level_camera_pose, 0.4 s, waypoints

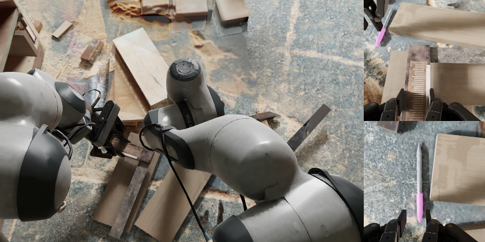R 8 1030 426, 1 100 -1, -45 0 -89, 33. L -174 1027 373, 55 82 -18, -33 1 -94, 41. Camera 1078, 0 91 41, 100 0 0
R502757357501600499455500411033 L457757343555582482467501406041

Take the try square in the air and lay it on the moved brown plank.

R502761356501600499455499410034 L456759343550585482468499405001
